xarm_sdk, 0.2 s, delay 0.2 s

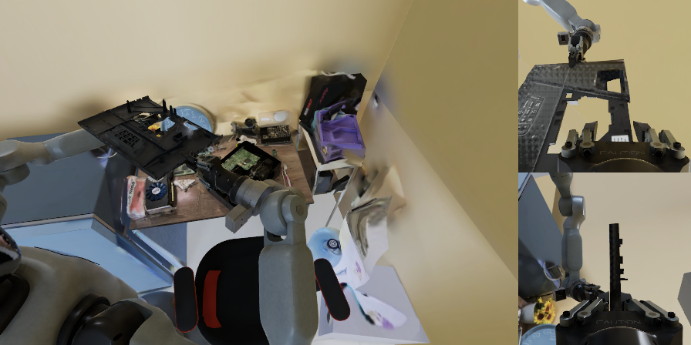R 380 -187 490, 35 94 1, 21 -8 97, 15. L 534 -37 456, -21 -83 51, 93 -33 -17, 52. Camera 42 -468 952, 58 14 -80, 24 -97 0
right.set_servo_cartesian([380.1, -186.5, 489.8, 89.7, -12.9, 159.9])
right.set_gripper_position(126)
left.set_servo_cartesian([534.2, -36.9, 455.5, -18.5, 57.4, -125.5])
left.set_gripper_position(437)

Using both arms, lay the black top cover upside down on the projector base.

right.set_servo_cartesian([404.6, -210.4, 482.9, 90.1, -11.9, 155.0])
right.set_gripper_position(0)
left.set_servo_cartesian([530.5, 18.3, 439.7, -18.8, 57.3, -120.7])
left.set_gripper_position(444)
